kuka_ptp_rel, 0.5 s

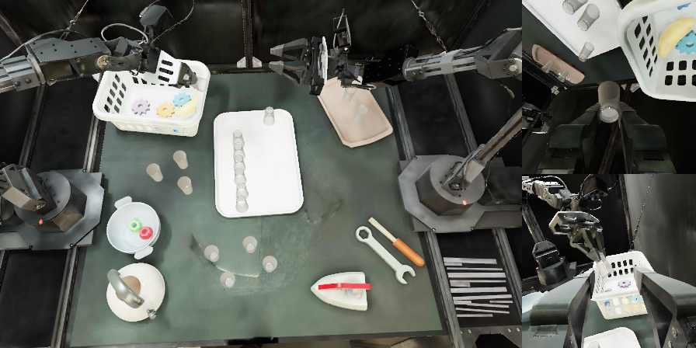R joints -45 4 43 139 65 -145, 241 -60 258, 15 98 16, 98 -12 -16, 45. L joints 35 -16 32 -2 30 -22, 231 131 211, 36 -60 -71, 57 75 -34, 26. Camera -295 -3 842, 41 -2 -91, -5 -100 0

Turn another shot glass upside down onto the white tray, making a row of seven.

R: PTP_REL {A1 -2.32, A2 -2.75, A3 4.28, A4 -2.11, A5 3.17, A6 -8.04}
R: GRIP(46.4)
L: PTP_REL {A1 -8.78, A2 14.60, A3 -13.49, A4 15.96, A5 15.25, A6 -31.95}
L: GRIP(19.8)
